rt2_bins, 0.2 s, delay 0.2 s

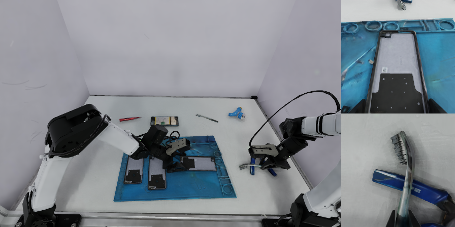R 237 -390 20, 0 37 -93, 100 -1 0, 15. L 252 -53 18, -1 -85 -53, -100 0 2, 73. Camera -168 5 656, 76 1 -65, 2 -100 1

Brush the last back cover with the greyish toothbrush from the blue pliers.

0 128 128 128 128 128 128 255 128 128 128 128 128 128 85
